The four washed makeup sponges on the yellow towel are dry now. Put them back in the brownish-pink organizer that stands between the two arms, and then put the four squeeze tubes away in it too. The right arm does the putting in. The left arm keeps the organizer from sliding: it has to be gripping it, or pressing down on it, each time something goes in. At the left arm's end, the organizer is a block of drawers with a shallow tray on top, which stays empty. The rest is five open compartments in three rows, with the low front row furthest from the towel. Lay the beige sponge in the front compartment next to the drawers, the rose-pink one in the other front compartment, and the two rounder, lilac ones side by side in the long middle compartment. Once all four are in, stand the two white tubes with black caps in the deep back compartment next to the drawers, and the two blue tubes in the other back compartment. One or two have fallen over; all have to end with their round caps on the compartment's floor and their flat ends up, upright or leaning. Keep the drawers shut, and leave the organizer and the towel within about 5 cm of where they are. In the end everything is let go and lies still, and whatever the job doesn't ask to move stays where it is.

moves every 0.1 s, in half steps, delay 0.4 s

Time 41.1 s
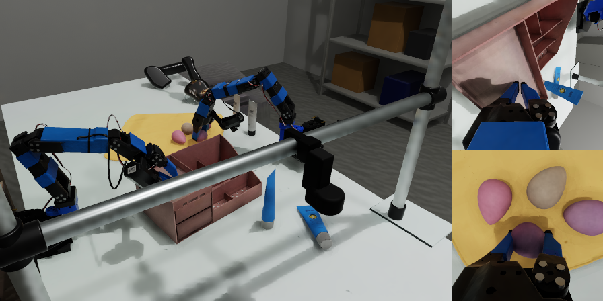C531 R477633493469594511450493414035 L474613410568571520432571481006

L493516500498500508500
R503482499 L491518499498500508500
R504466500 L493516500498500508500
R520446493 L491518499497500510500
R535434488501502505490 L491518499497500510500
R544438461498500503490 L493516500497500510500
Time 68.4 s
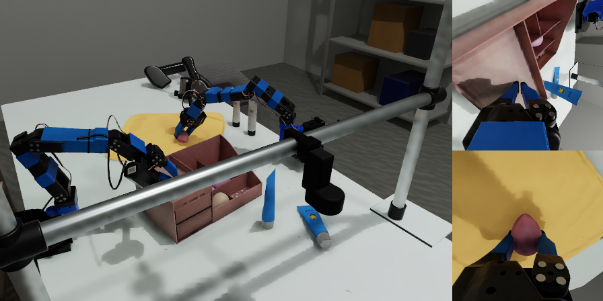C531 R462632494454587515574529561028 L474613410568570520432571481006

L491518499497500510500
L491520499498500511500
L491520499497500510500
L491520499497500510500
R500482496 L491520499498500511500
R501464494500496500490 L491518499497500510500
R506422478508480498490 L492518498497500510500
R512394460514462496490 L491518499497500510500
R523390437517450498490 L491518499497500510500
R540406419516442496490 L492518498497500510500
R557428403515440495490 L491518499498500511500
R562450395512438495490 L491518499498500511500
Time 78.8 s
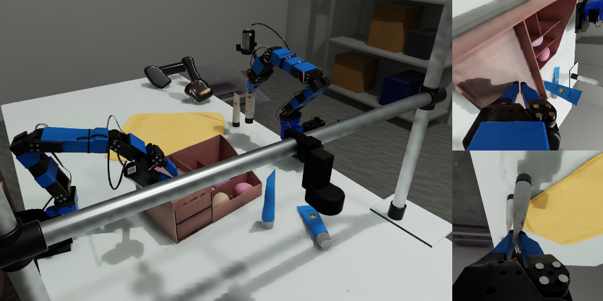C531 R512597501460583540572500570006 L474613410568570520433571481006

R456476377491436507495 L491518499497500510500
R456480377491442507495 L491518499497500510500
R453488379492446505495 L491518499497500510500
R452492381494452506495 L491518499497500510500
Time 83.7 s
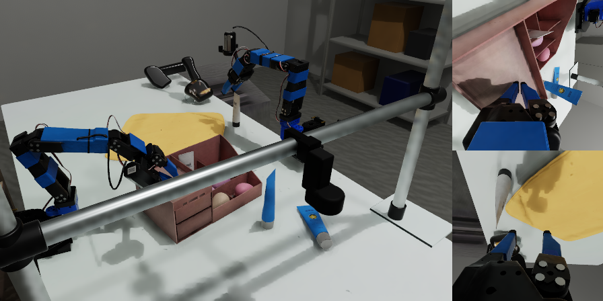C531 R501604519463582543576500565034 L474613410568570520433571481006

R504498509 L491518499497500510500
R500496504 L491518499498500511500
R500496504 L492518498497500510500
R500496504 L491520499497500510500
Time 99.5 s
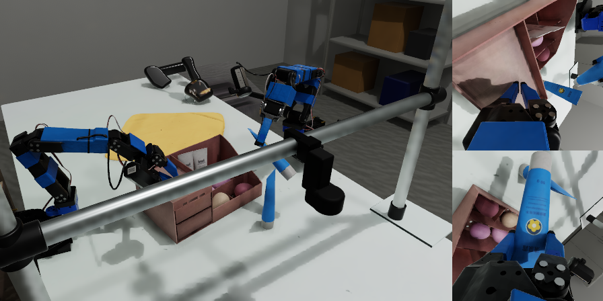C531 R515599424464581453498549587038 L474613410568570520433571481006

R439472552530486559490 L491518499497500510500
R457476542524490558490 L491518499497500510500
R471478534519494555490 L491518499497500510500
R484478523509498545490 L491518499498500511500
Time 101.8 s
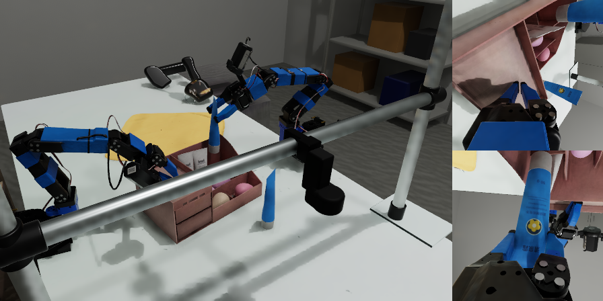C531 R490591445415544470461486591038 L474613410568570520433571481006

R498572487501496494490 L491520499498500511500
R497552489501496494490 L491518499497500510500
R500538493501498494490 L492518498497500510500
R500518496 L491520499498500511500
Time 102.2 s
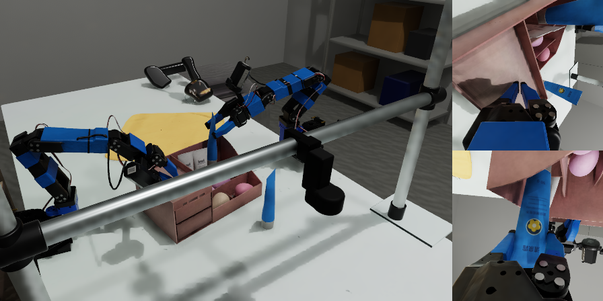C531 R488603444415543469460486591038 L474613410568570520433571481006

R503510495 L491520499498500511500
R502504497 L491520499498500511500
R502504497 L491518499497500510500
R502504497 L491518499497500510500
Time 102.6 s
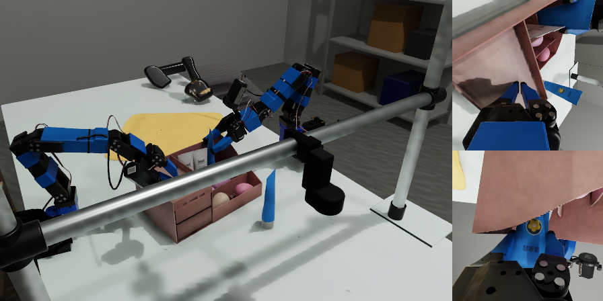C531 R487612443416544469459486590038 L474613410568570520433571481006

R502504497 L491520499498500511500
L491518499497500510500
L491520499497500510500
L491518499497500510500
L491518499497500510500
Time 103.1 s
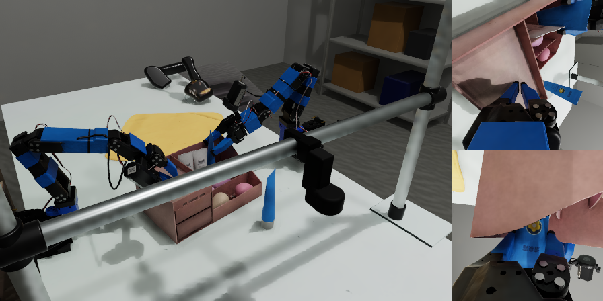C531 R487612442416545468459486590038 L474613410568570520433571481006

L492518498498500511500
R500500500498500499516 L491520499498500511500
R500502500500500500516 L491518499497500510500
R500500500500500500514 L491518499497500510500
L491518499498500511500
L491518499497500510500
L491520499497500510500
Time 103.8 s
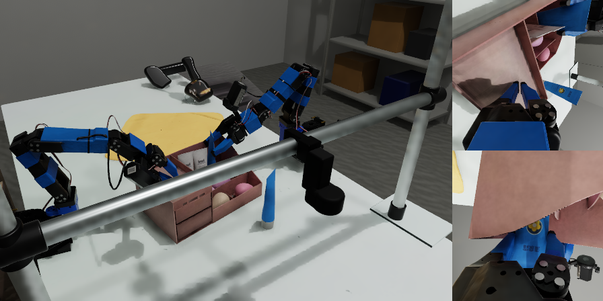C531 R488613442416545468458487590044 L474613410568570520433571481006

L491518499498500511500
R507488504 L491518499498500511500
R513474505 L491520499497500510500
R525460508 L491520499497500510500
R533450510 L491518499498500511500
R544454507499496502500 L491520499498500511500
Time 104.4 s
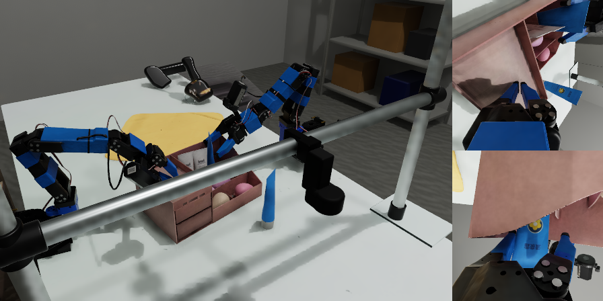C531 R488612442416544468458487590053 L474613410568570520433571481006

R551462504499492502500 L491518499497500510500
R553468485500482500496 L491520499497500510500
R553470466499470497500 L491518499497500510500
R550460427500452496490 L491518499497500510500
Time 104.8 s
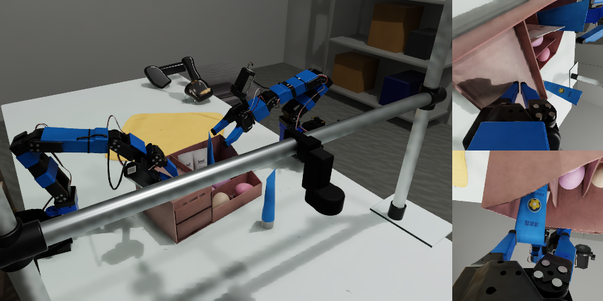C531 R494604444417545467457487590053 L474613410568570520433571481006

R546450397503440495492 L491518499498500511500
R544466389508442486489 L491520499497500510500
R539476391512452484493 L491520499497500510500
R540498401519460476493 L491518499497500510500
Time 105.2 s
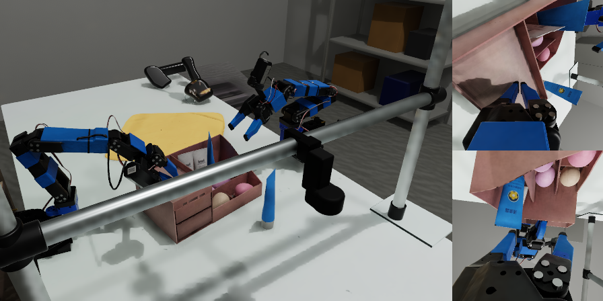C531 R505598438426548454442488581049 L474613410568570520433571481006

R540512408525470473500 L491518499497500510500
R537524425527478474500 L491520499498500511500
R534528439526486476500 L491520499497500510500
R523522460522492483500 L491520499497500510500
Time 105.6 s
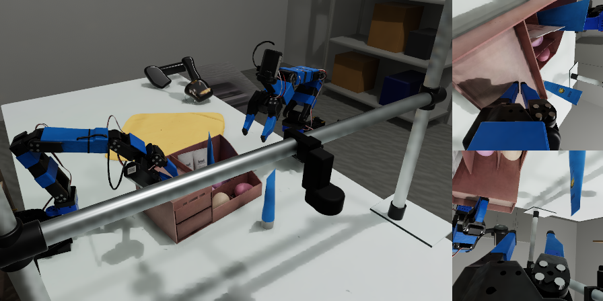C531 R514591416453558433415491552037 L474613410568570520433571481006

R514514476513496489500 L491520499498500511500
R506504490505500496500 L491518499498500511500
L491520499498500511500
L491520499497500510500
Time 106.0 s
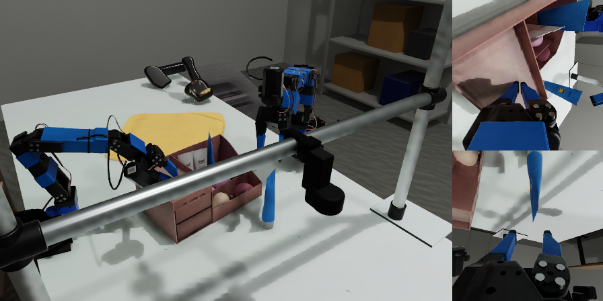C531 R521596401475577441408499538034 L474613410568570520433571481006

L491518499497500510500
L492518498497500510500
L491518499497500510500
L491518499498500511500
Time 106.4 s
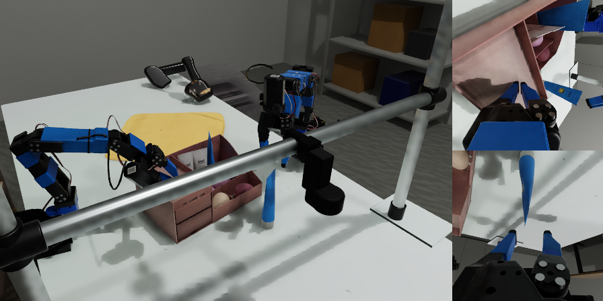C531 R522597399478580444407501537034 L474613410568570520433571481006

L491518499498500511500
R500514500 L491518499497500510500
R498528499 L491520499497500510500
R499544502 L491520499498500511500
R499550502 L491518499497500510500
R500540504 L491518499498500511500
R501524503 L491518499497500510500
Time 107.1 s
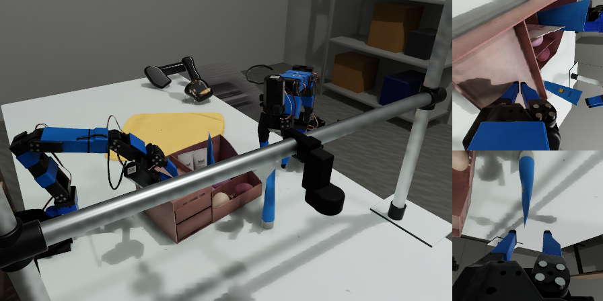C531 R522599399478580444407501537034 L474613410568570520433571481006

R510514499500496500478 L491520499497500510500
R517506494500492500478 L491518499498500511500
R512502495500494500474 L492518498498500511500
R504500498500498500484 L491520499498500511500
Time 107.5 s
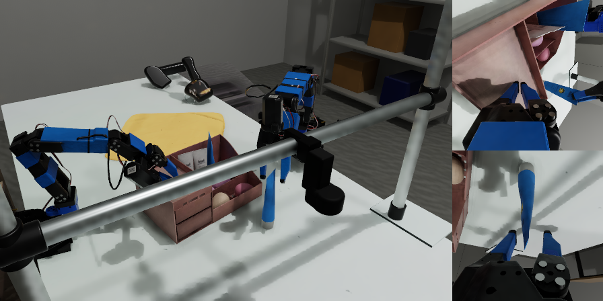C531 R522607399478581445407501537034 L474613410568570520433571481006

R500500500500500500494 L491518499497500510500
R500502500500500500494 L492518498497500510500
R500502500500500500494 L492518498497500510500
L491520499498500511500
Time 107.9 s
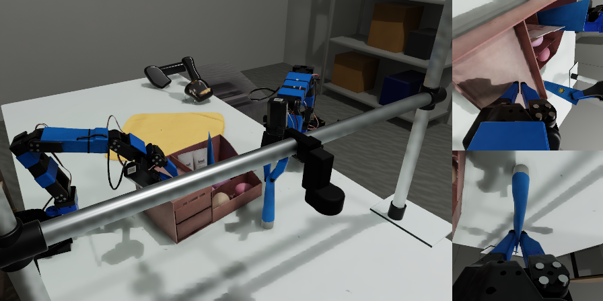C531 R524608398480581444406501534007 L474613410568570520433571481006

L491518499497500510500
L491518499498500511500
L491520499498500511500
L491518499497500510500
L491518499498500511500
L491518499498500511500
L491520499497500510500
R498482503 L492518498497500510500
R494464506500502500494 L491518499498500511500
R482428519497510501494 L491518499498500511500
R470398536495516501494 L492518498497500510500
R453398560492528505494 L491518499497500510500
R443414580494538503494 L491520499498500511500
R435442599496548502494 L491518499497500510500
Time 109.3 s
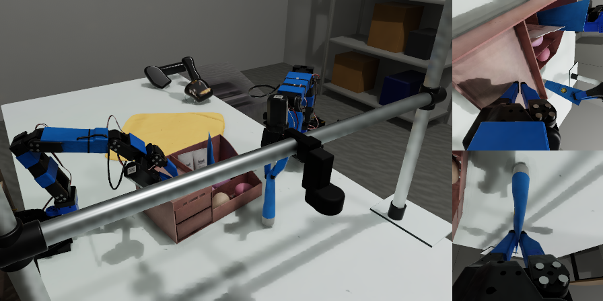C531 R525605400481582447406501535007 L474613410568570520433571481006

R432460608495556504494 L491518499498500511500
R431478613499562502494 L491518499498500511500
R433490614500564500494 L491520499498500511500
R445506598500556500494 L492520498498500511500
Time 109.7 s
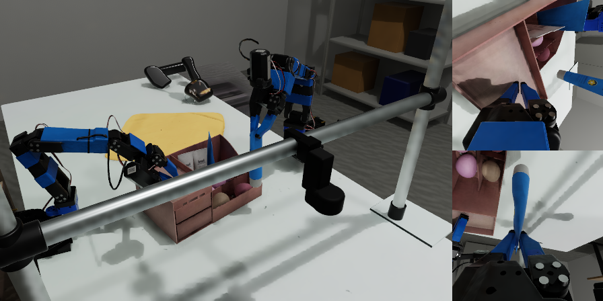C531 R515588413469582451416501554007 L474613410568570520433571481006

R456516583500548500494 L491518499497500510500
R473534554501530498494 L491518499497500510500
R486542531501516503494 L491518499497500510500
R499560509500504500494 L492518498498500511500
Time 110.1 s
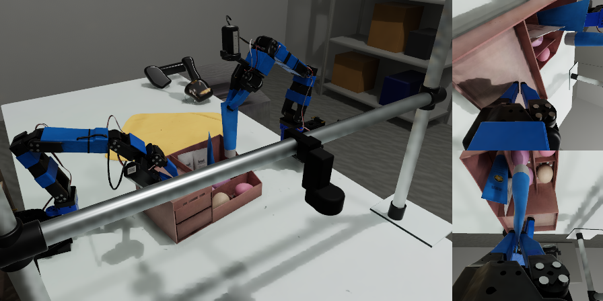C531 R501584435451581468447501585007 L474613410568570520433571481006

R508572495500496500494 L491520499498500511500
R509568496 L491520499498500511500
R505560499 L491518499497500510500
R503540499 L492520498498500511500
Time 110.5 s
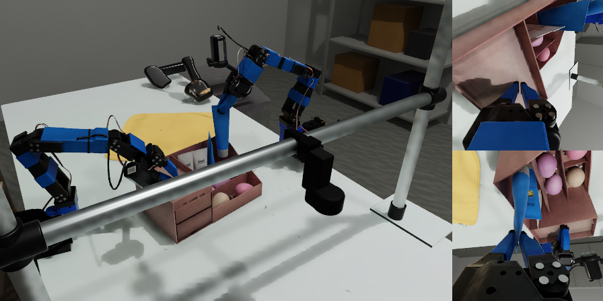C531 R495592445447582479464501593007 L474613410568570520433571481006

R504526500 L491518499497500510500
R501508498 L491518499497500510500
L491518499498500511500
L491518499497500510500
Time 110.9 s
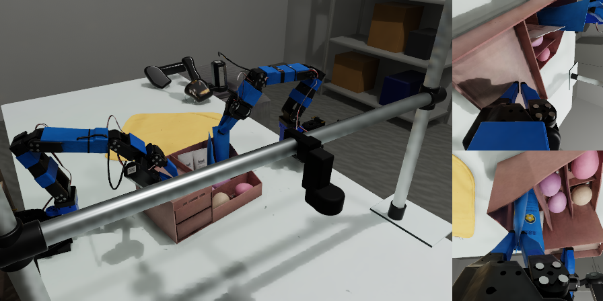C531 R496606445447582479464501593007 L474613410568570520433571481006

L491520499498500511500
L492520498497500510500
L491520499497500510500
L491520499498500511500
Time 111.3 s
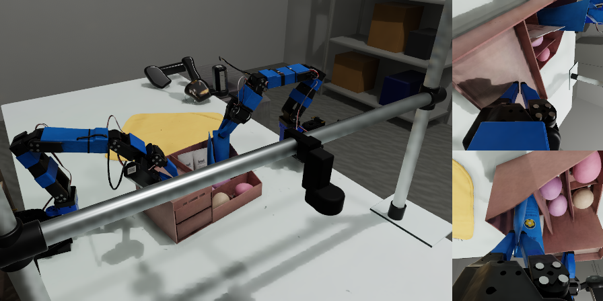C531 R496607445446581478464501593007 L474613410568570520433571481006

L491520499498500511500
R499500506500502500516 L491520499497500510500
R496500511500506500516 L491520499497500510500
R498484511500506500514 L491520499498500511500
R503464506499502502505 L491520499497500510500
R508436510500502504507 L492520498497500510500
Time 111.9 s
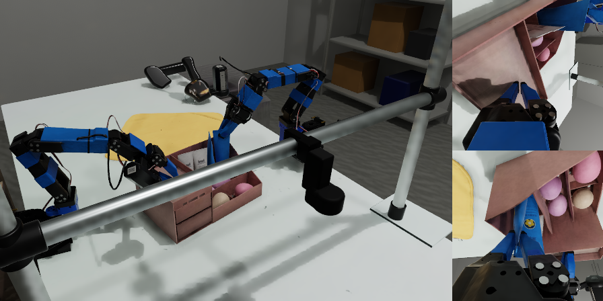C531 R496607445446581478464501593008 L474613410568570520433571481006

R515416511499502506506 L491520499498500511500
R518422513498502508512 L491520499498500511500
R522436513498504508510 L491520499498500511500
R519454511498504503510 L491522499497500510500
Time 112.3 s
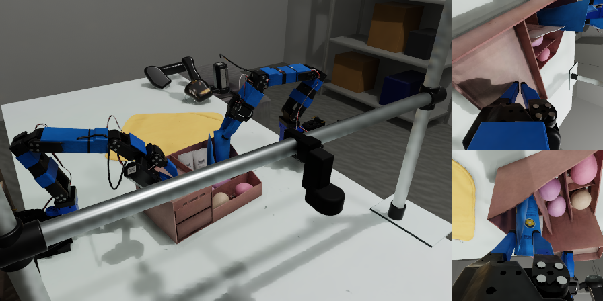C531 R498604446448583479464501593023 L474613410568570520433571481006

R511466509500502504505 L491520499497500510500
R505482508 L491520499498500511500
R500490504 L491520499498500511500
R498492503 L491518499497500510500
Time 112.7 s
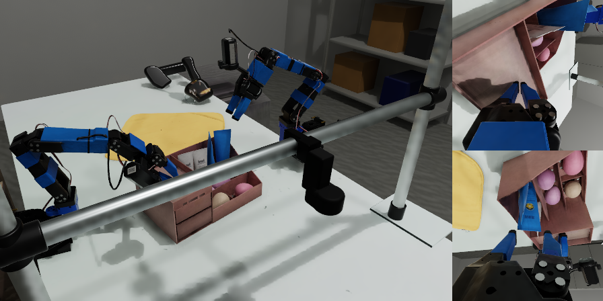C531 R502592448447582479464501593036 L474613410568570520433571481006

R498492503 L491518499497500510500
R500494504 L491518499498500511500
R500496504 L491518499498500511500
R499494502 L491518499497500510500
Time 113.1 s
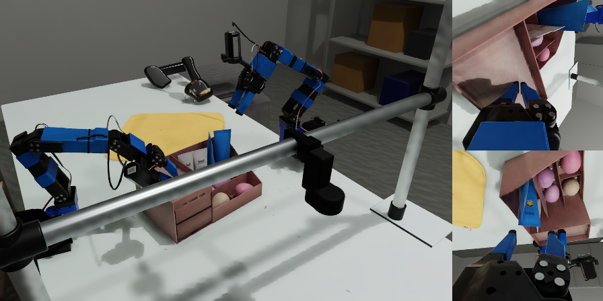C531 R503589448447582479464501593039 L474613410569570520433572481006

R499496502 L491518499497500510500
L492516498498500511500
L491516499498500511500
L491504499498500511500
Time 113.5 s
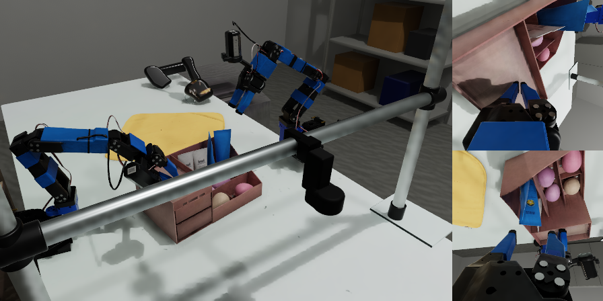C531 R503589448446582479465501594039 L474613410569570520433572481006

L491490499497500510500
L488464497498500508500
L488436497
L481420496502500492511
L474410494506500482511
